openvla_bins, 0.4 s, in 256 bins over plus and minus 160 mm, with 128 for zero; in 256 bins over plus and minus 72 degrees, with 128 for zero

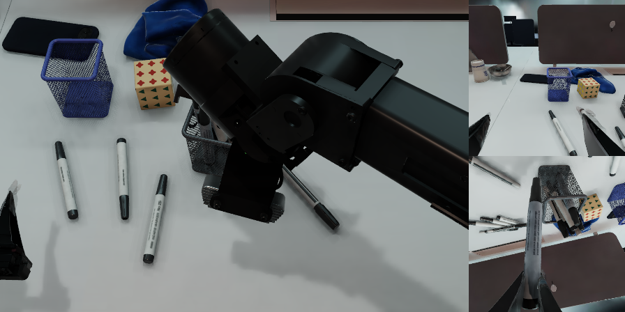R 32 -50 582, 2 -14 99, -96 -27 -2, 15. L -291 53 599, 4 -84 54, 100 2 -5, 88. Camera 687, -2 -53 -85

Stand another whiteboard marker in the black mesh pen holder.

117 121 124 130 135 103 0 128 128 128 128 128 128 255
